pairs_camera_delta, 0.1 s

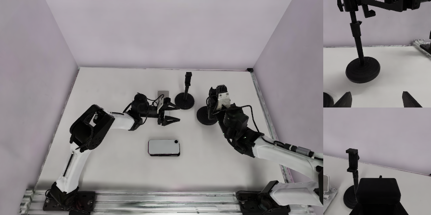R 225 -43 798, -13 -73 67, 98 -19 -1, 35. L 74 29 887, 100 7 1, -6 84 -54, 62. Camera 888, 1 -55 -84

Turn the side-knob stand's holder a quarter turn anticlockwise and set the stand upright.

R: position x=+15 y=-39 z=+5 rotation rx=+2.6 ry=-0.3 rz=+1.7 grip=-35 | L: position x=+1 y=+3 z=+2 rotation rx=-0.5 ry=-0.3 rz=+0.4 grip=+1
